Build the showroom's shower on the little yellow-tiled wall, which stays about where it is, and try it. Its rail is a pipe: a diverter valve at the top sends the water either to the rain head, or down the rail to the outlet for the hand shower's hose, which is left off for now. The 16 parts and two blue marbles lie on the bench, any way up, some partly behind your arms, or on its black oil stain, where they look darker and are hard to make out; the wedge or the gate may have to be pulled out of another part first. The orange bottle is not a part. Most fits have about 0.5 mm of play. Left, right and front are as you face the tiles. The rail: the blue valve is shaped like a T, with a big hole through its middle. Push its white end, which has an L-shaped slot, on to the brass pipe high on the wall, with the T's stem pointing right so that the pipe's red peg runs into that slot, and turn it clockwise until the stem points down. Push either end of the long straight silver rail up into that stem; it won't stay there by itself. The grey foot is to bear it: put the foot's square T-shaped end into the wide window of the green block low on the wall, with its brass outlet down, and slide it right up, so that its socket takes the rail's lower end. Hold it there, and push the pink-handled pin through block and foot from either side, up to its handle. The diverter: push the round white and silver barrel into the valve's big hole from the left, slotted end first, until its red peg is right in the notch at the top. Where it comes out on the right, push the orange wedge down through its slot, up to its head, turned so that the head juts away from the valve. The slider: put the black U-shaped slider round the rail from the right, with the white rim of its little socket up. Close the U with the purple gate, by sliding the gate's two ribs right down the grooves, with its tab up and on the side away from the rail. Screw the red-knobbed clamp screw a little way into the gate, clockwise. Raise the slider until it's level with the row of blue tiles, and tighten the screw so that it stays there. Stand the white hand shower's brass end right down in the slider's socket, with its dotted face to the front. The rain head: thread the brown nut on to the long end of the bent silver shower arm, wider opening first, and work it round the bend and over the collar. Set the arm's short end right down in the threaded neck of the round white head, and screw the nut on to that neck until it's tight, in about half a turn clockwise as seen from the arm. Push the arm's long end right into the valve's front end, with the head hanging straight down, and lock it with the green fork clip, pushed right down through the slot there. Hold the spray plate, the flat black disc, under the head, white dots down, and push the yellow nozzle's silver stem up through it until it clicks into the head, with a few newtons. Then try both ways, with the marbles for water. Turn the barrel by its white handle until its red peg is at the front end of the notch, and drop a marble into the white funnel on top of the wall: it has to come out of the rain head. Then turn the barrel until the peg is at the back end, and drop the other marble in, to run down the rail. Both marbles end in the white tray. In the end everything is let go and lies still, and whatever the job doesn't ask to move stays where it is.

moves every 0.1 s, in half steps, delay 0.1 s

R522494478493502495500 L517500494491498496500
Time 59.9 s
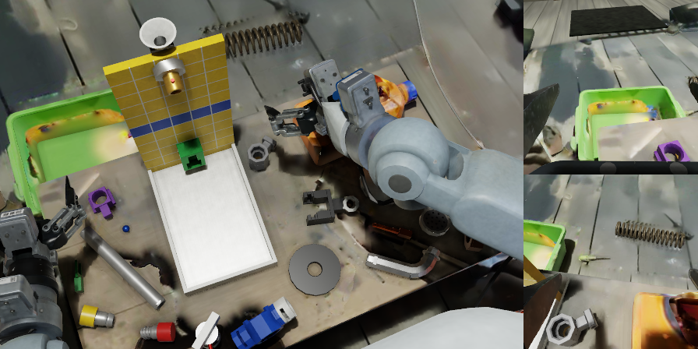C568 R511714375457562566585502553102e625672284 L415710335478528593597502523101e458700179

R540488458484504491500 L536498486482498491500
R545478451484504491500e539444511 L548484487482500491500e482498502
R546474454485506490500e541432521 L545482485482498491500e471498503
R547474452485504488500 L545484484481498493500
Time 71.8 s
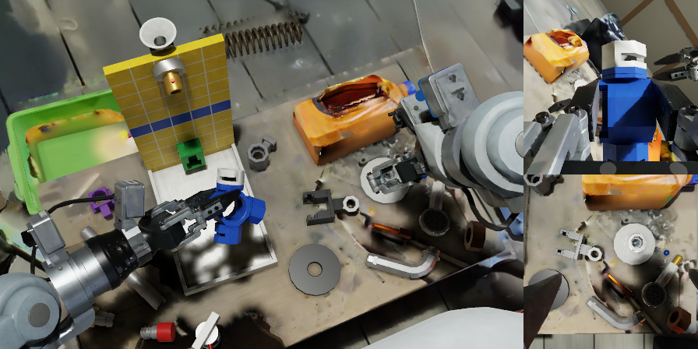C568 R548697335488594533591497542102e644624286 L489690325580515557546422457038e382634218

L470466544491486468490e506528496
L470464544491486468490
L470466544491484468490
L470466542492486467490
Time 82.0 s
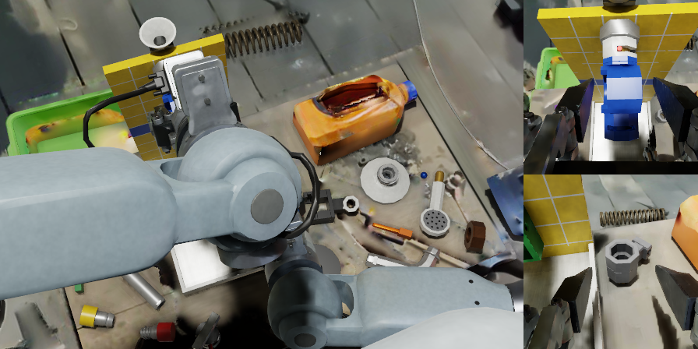C568 R500733350482550585598500520055e603691281 L475666343473571565594505533049e415580268

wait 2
R496508516
R494516530
R497518535
R496516533503502499500e484514485
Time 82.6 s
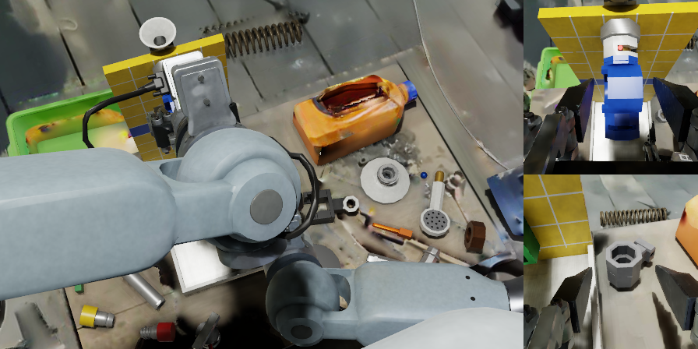C568 R499735353482550585598500520055e602692282 L475666343473571565594505533049e415580268

R496512526e485516479
R502516518
R503510514
R498506510
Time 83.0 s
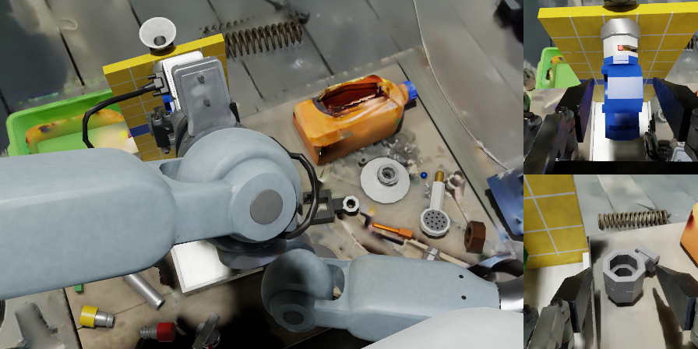C568 R498737358483550585598500520055e600693280 L475666343473571565594505533049e415580268

R497502507500500500460
R499500504500500500460e497506492
R499500502499502502460e497506490
R501502498499502502467
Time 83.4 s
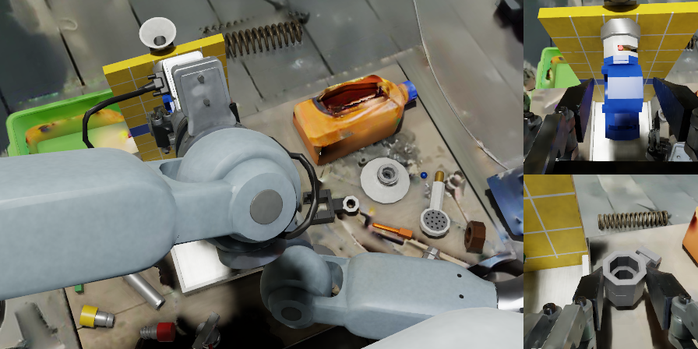C568 R498738359483549585598500520034e599694280 L475666343473571565594505533049e415580268

R502500501500500500467
R502500501500500500467
R502484501
R502466501
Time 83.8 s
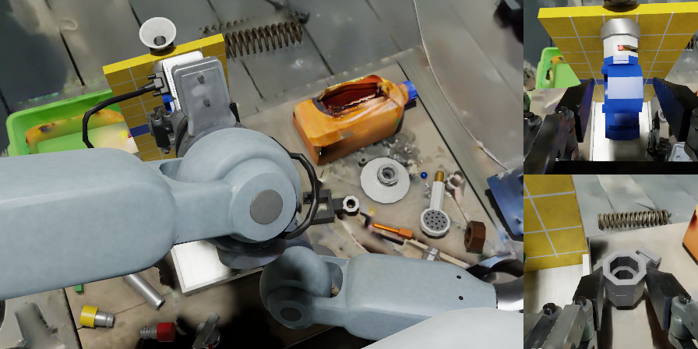C568 R498738359483550585598500519034e599694279 L475666343473571565594505533049e415580268

R499458502
R497458503e498506488
R499470502e497508481
R499480497
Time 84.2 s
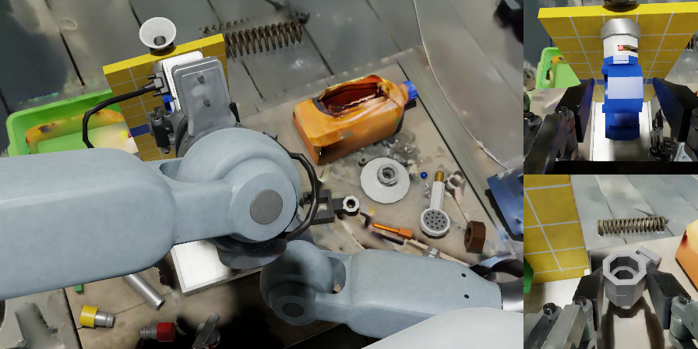C568 R498731359483550585598499519034e599694279 L475666343473571565594505533049e415580268

R499490497
R498494499
hold
hold
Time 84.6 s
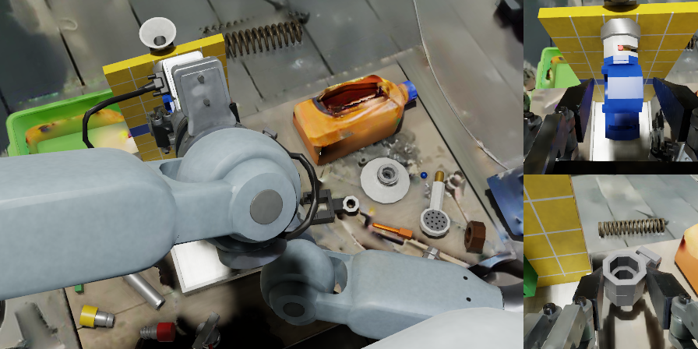C568 R498729359483550585598500519034e599694277 L475666343473571565594505533049e413581267

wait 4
L478502480500498496493
L455502461499498491493
L449502454500498489494
L456518459497496490500
L457534461495492491500
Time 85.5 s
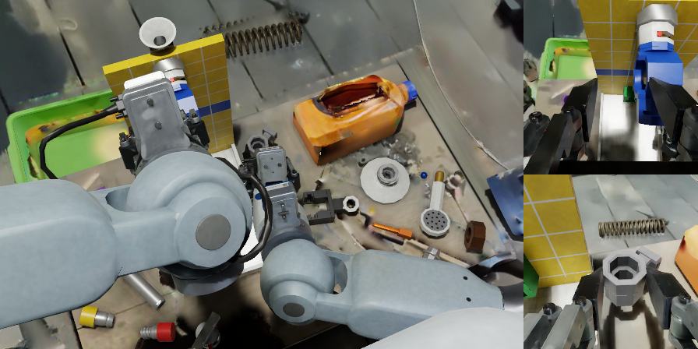C568 R498729359483550585598500519034e599694277 L466667336476573564593499536043e404583258

L459538467493492491500
L465548473491492490500
L467558480490490492500
L469564481488488493500
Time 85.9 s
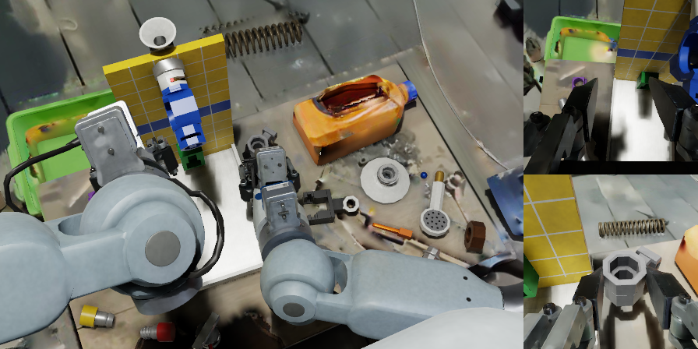C568 R498729359483550585598500519034e599694277 L458676330477578558591496541042e397588251

L471566486488488493500e481548499
L471566491488486493500e481554499
L472570489488486493500
L484538496493492495500
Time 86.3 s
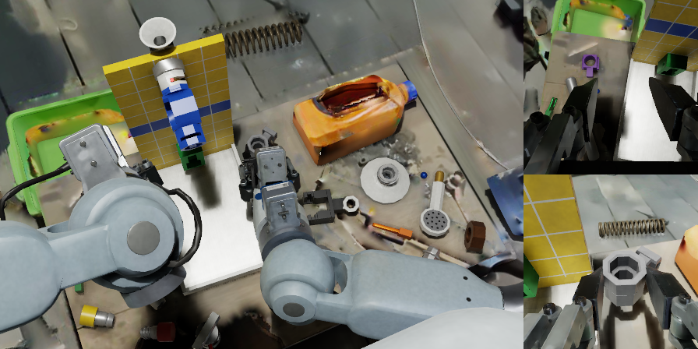C568 R498729359483550585598500519034e599694277 L453689326477584549587496549042e394596251

L483540495493492495500
L479554494491490494500
L470570488488486493500
L481542494493492495500e489540496
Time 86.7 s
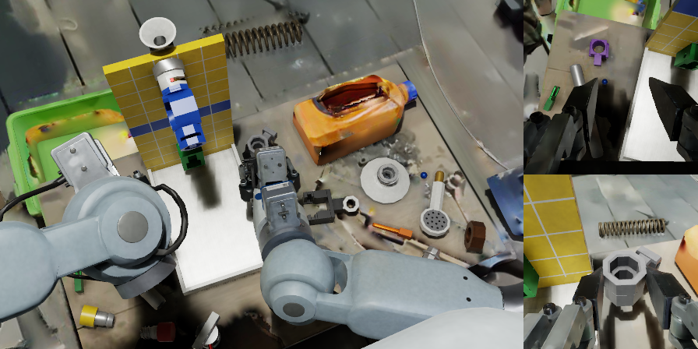C568 R498729359483550585598500519034e599694277 L449699324477588542583496555042e392602251

L480542496493492497500e490544494
L481556494490488494500
L473568492488486493500
L480540496493492495500
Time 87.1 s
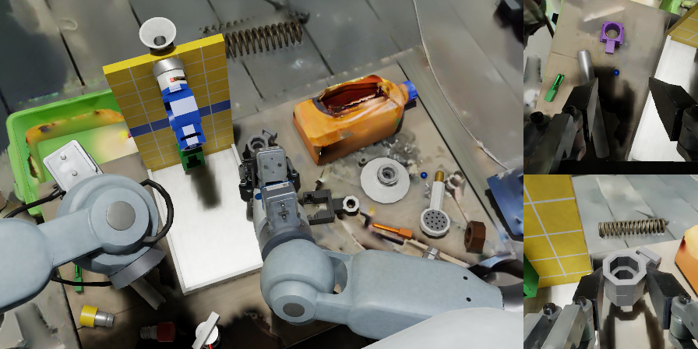C568 R498729359483550585598500519034e599694277 L445710322478591534579497561042e391610250

L481542494493492497500e494538493
L480556492491488494500e494550493
L475568488490486494500
L483542495493492497500
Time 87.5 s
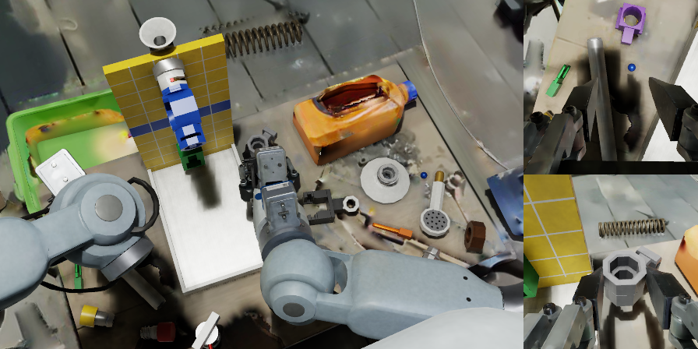C568 R498729359483550585598500519034e599694277 L441720320479594527575498566042e389617249

L484534498494494498500
L486534497495494496500e497536492
L487536495494492498500e497540490
L488528497496492499500
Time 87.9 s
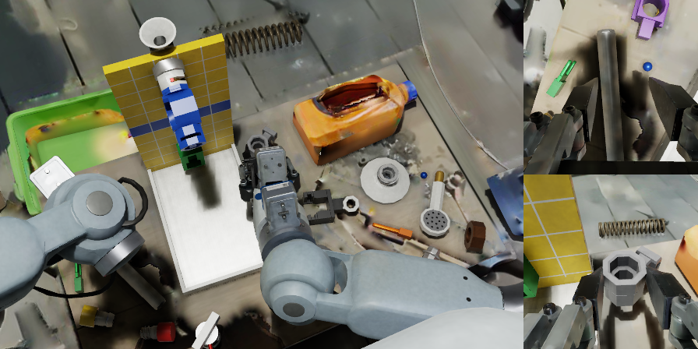C568 R498729359483550585598500519034e599694277 L438728318480596521572500570042e389622248

L491522501497496497500
L492516503
L491514501498496499500
L493514501e500524496
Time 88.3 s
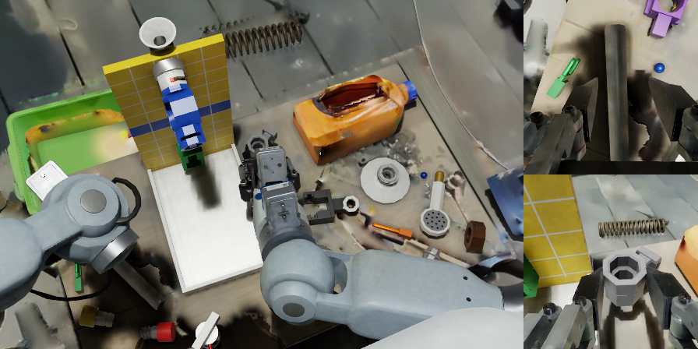C568 R498729359483550585598500519034e599694277 L437732317481596518570500572042e389626247

L495514502498496499500e500526494
L496514500
L493510501
L495506502
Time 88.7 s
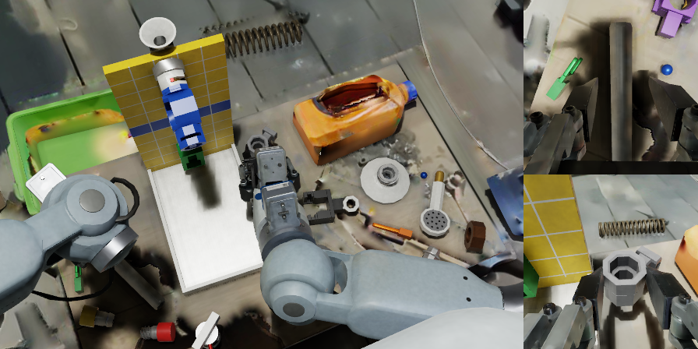C568 R498729359483550585598500519034e599694277 L436735317481597517568501573042e389629247

L497502503
L499500504
L499500504
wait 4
L496516505
L493530508
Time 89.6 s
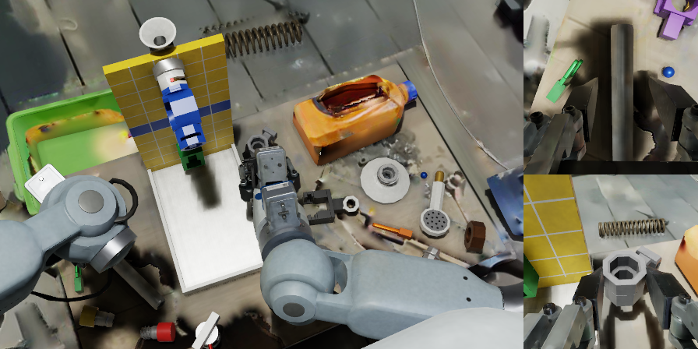C568 R498729359483550585598500519034e599694277 L435736317481597517568500573042e389630247

L492536503
L494532504
L497528503e503530497
L497524503e502530494
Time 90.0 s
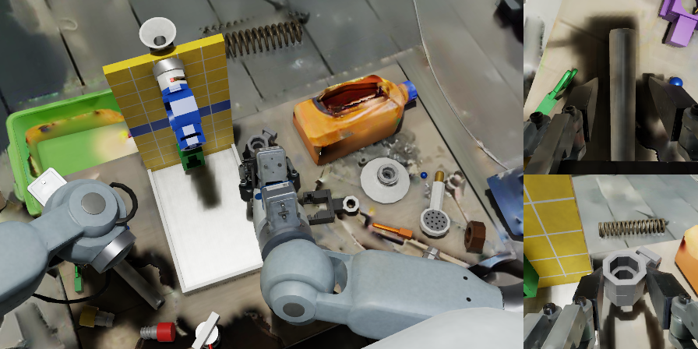C568 R498729359483550585598500519034e599694277 L434742319481597517568500573042e390632247

L498516499
L497508501
L499502502500498500460
L502502501498498499460
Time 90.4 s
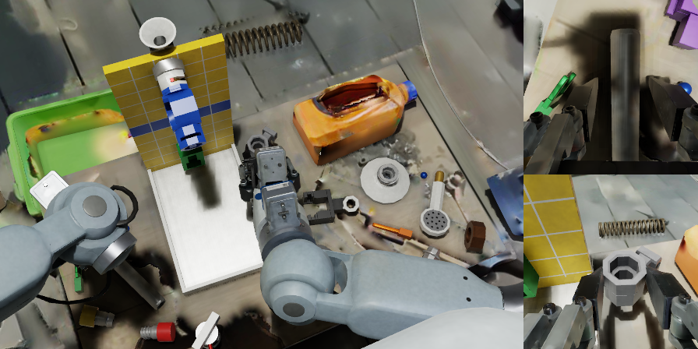C568 R498729359483550585598500519034e599694277 L433745319481597517568501573036e390636247

L502500501498500499470
L502500501500500500479
L502500501500500500479
L503500499500500500479
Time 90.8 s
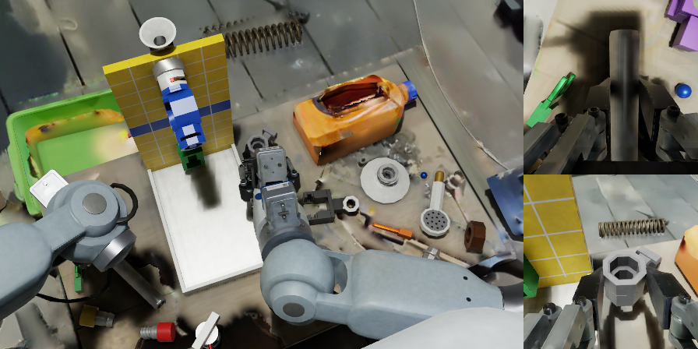C568 R498729359483550585598500519034e599694277 L433745319481597516567501574022e390636247

L503482499
L503466499
L501458503
L501460503e493494486
L502470501e494498487
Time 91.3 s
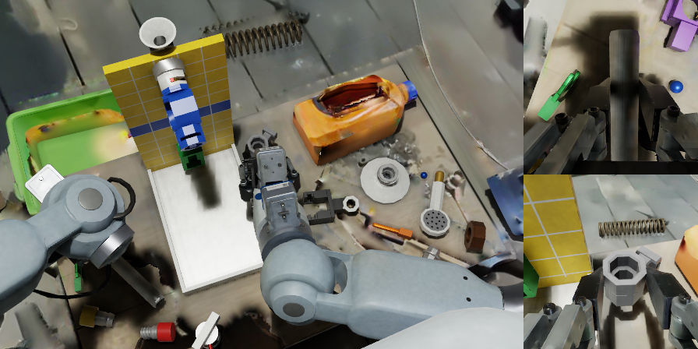C568 R498729359483550585598500519034e599694277 L433740319481597516567501574022e389634246

L504480501
L503490499
L500494500
L500496500
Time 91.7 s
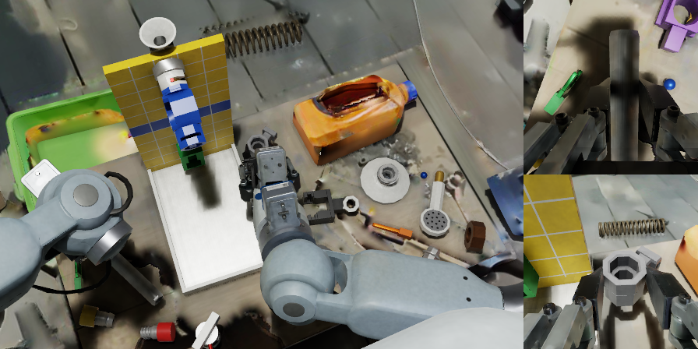C568 R498729359483550585598500519034e599694277 L433737319481597516567501574022e389634245

L500496500
L500496500
L500496500
hold
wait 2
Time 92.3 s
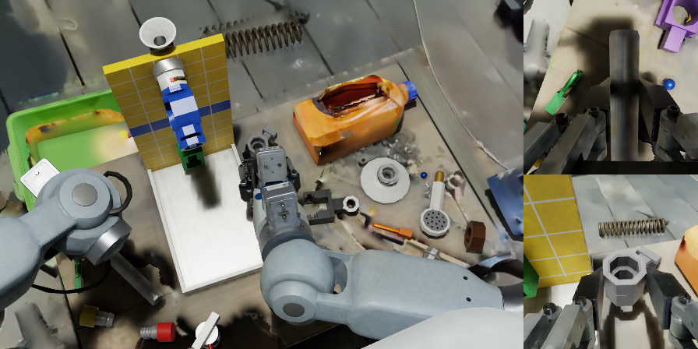C568 R498729359483550585598500519034e599694277 L433736319481597516568501574022e389634245

hold
L507488509514508501490
L514476519527516502490
L525472514530520501490
L526470515532520502490
L525470514531520504490
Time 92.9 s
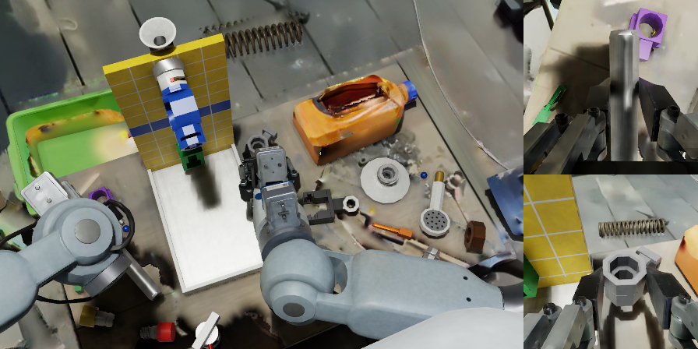C568 R498729359483550585598500519034e599694277 L436731324482591536575489565022e386633239

L525472512531520504490
L528474511529520503490
L527474508529518503490
L526472510531518504490
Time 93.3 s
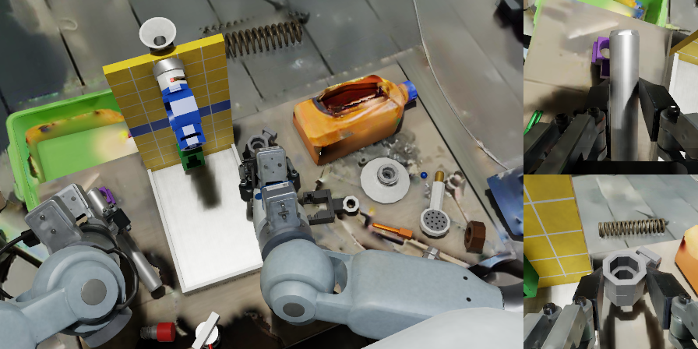C568 R498729359483550585598500519034e599694277 L440724328486579559584478550022e384632232

L524472510529520503490e493514458
L524472510529520503490e494516461
L523472511529518503490
L528472511529518503490
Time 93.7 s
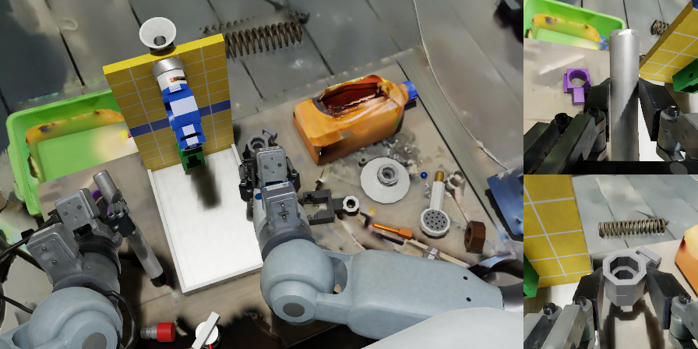C568 R498729359483550585598500519034e599694277 L444716332493562578591471531022e382634224

L526472510531518504490
L524472510530518506490
L522476511528518505490
L522478515528518505490
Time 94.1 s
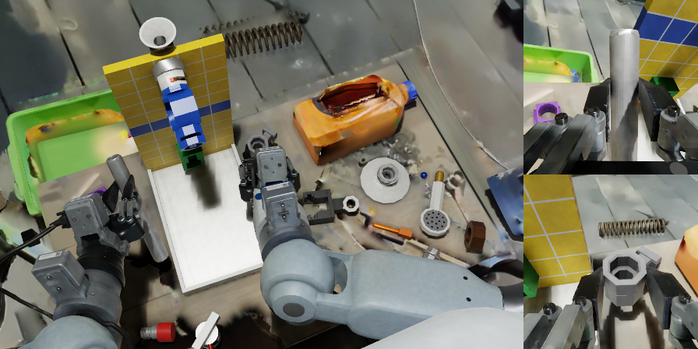C568 R498729359483550585598500519034e599694277 L450708335503542591595470511022e382636221

L521480517530516506490e504530489
L525486519530516506490e509540495
L529490520530518506490
L530492521530518506490
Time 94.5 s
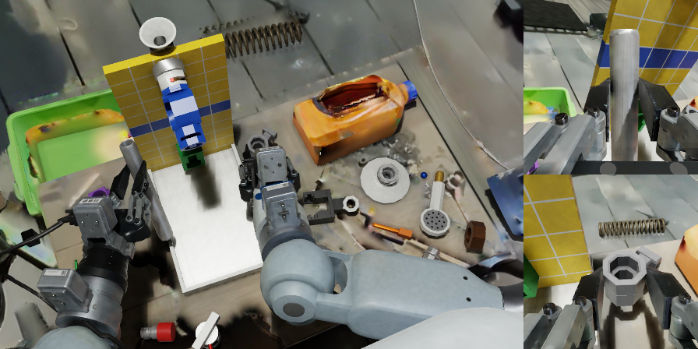C568 R498729359483550585598500519034e599694277 L456702339514521597596473491022e383641220

L530494521530518506490
L534500518531518508490e520558504
L535502516531516508490e525568497
L531502514527514507490
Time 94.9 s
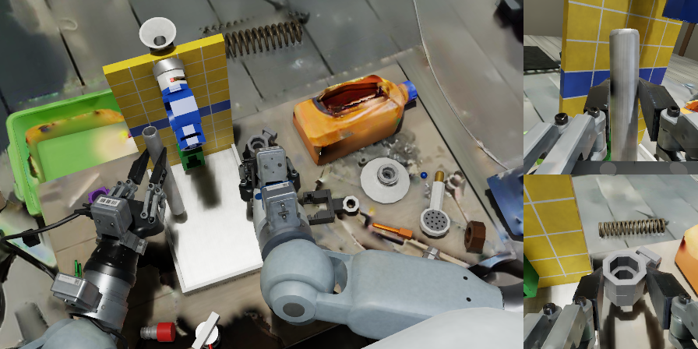C568 R498729359483550585598500519034e599694277 L463699343528499596595482472022e386648223

L531498514526512506490
L523498511519510506490e522546498
L519504507514508503490e522550483
L512502507512506503490
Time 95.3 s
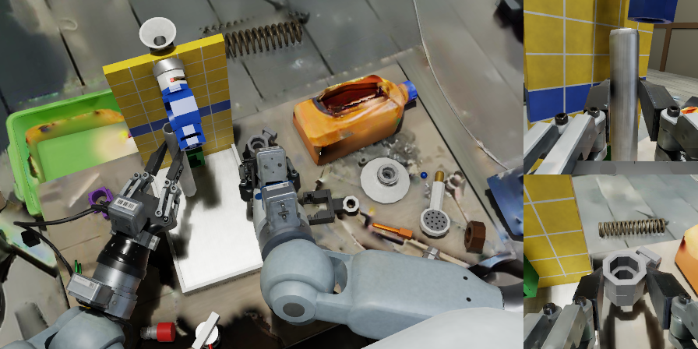C568 R498729359483550585598500519034e599694277 L469698345537484592592492462022e390658223

L515500506512506503490
L516498504511504504490e522538483
L512500503508502501490
L512500503508504501490
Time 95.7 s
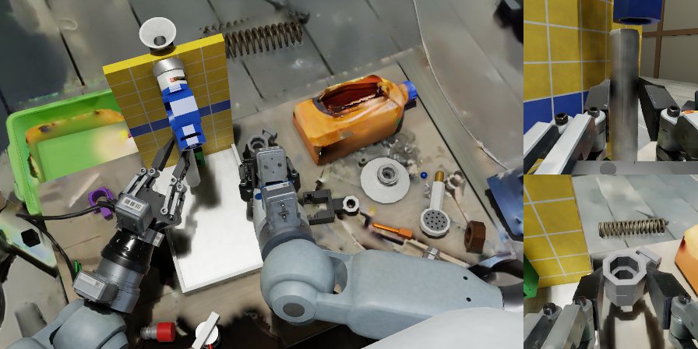C568 R498729359483550585598500519034e599694277 L472697346540478589591497458022e394665221

L514498503509506504490
L507500503
Le513520484
L504502500e510518485
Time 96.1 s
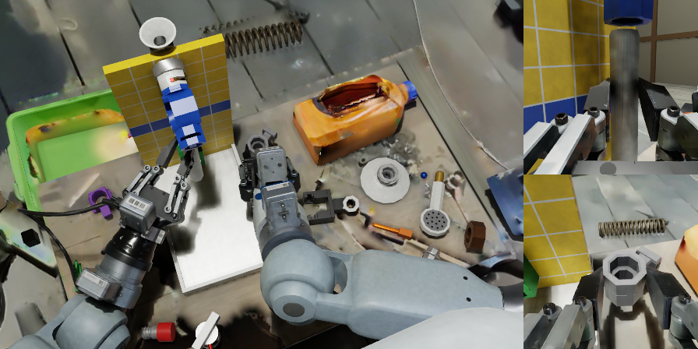C568 R498729359483550585598500519034e599694277 L474697347543475587590501456022e396669219

L503504499
hold
L505502498
L504502500
